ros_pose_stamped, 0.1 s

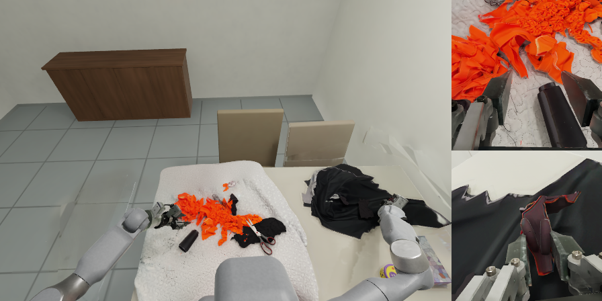R 572 -875 75, 56 -57 -60, -73 -69 -2, 24. L 476 250 159, 39 -55 -74, -82 -57 0, 49. Camera -57 47 1202, 69 0 -72, -3 -100 -2
right_pose: {position: {x: 0.5725, y: -0.8750, z: 0.0745}, orientation: {x: 0.820, y: -0.357, z: 0.413, w: 0.170}}
right_gripper: {position: 0.0243}
left_pose: {position: {x: 0.4764, y: 0.2497, z: 0.1586}, orientation: {x: 0.827, y: -0.433, z: 0.319, w: 0.164}}
left_gripper: {position: 0.0488}

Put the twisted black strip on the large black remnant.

right_pose: {position: {x: 0.5631, y: -0.8925, z: 0.0590}, orientation: {x: 0.814, y: -0.362, z: 0.414, w: 0.187}}
right_gripper: {position: 0.0000}
left_gripper: {position: 0.0497}
